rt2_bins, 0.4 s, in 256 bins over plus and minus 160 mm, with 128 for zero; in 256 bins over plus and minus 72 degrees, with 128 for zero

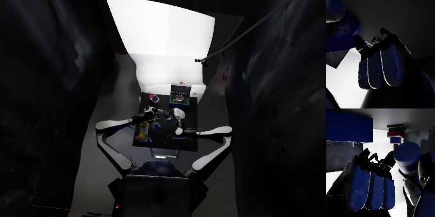R 446 -19 102, 39 87 -31, -91 42 2, 36, tips 40 103 68, 43 41 74, 23 74 5, 38 72 -9, 49 71 -26. L 456 8 123, 52 -83 -20, 50 48 -72, 43, tips 33 -106 76, 34 -37 78, 17 -76 7, 31 -76 -4, 42 -80 -24. Camera -171 -5 1272, 51 2 -86, 4 -100 0

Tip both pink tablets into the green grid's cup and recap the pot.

0 128 128 127 128 128 128 255 128 128 128 128 128 128 128 128 128 128 128 128 128 128 128 125 123 123 128 128 128 255 128 128 128 128 128 128 128 128 128 128 128 128 128 128 128
